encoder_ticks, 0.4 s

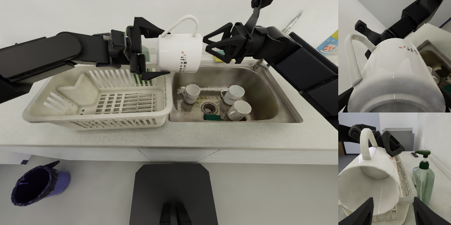R joints -52 43 48 -88 -80 56 22, 542 -94 248, 2 100 -1, 100 -2 0, 46. L joints 71 -47 -78 105 26 -25 24, 504 28 241, -1 -100 -3, -70 3 -71, 91. Torso joints 78. Base. Camera 220 24 413, 51 -1 -86, -2 -100 0
1455,2542,2589,1050,1138,2683,2294,46,2856,1510,1160,3243,2345,1761,2319,91,78,0,0,2048

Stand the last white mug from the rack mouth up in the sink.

1456,2542,2586,1046,1132,2683,2294,47,2856,1510,1166,3250,2348,1763,2321,49,78,0,0,2048
